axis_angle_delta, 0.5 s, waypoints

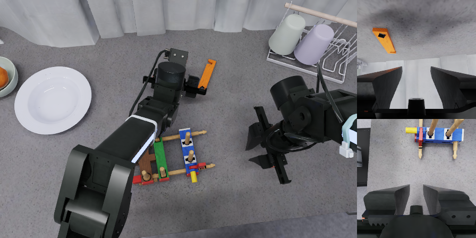R 266 -209 138, 4 31 -95, 100 -9 1, 23. L 551 -119 82, 69 -41 -60, 51 86 1, 49. Camera 157 6 756, 36 -11 -92, -29 -96 1

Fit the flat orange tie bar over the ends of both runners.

right position: 0.0 0.0 0.0; rotation: -0.98 0.06 0.17 0.1; gripper: 2.4
left position: 0.0 -2.1 -3.7; rotation: 0.23 0.47 -0.85 6.7; gripper: 5.0
